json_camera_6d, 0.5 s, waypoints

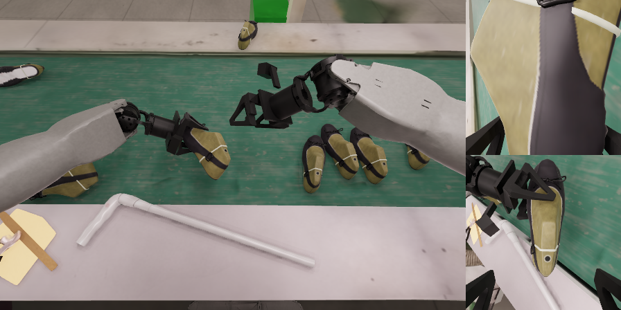R 34 -79 557, -70 26 66, 69 0 73, 89. L -97 -49 692, 86 24 45, -41 85 34, 67. Base. Head 0 57. Camera 674, 1 -55 -84
{"right": {"position": [0.034, -0.079, 0.557], "rotation": [-0.192, -0.965, 0.181, 0.688, -0.001, 0.726], "gripper": 0.089}, "left": {"position": [-0.097, -0.049, 0.692], "rotation": [0.301, 0.476, -0.827, -0.410, 0.847, 0.338], "gripper": 0.067}, "base": [0.000, 0.000, 0.000], "head": [0.000, 0.996]}

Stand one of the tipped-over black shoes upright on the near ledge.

{"right": {"position": [0.035, -0.082, 0.557], "rotation": [-0.188, -0.966, 0.177, 0.688, -0.001, 0.725], "gripper": 0.089}, "left": {"position": [-0.093, -0.057, 0.687], "rotation": [0.290, 0.479, -0.829, -0.383, 0.852, 0.358], "gripper": 0.026}, "base": [0.000, 0.000, 0.000], "head": [0.000, 0.995]}
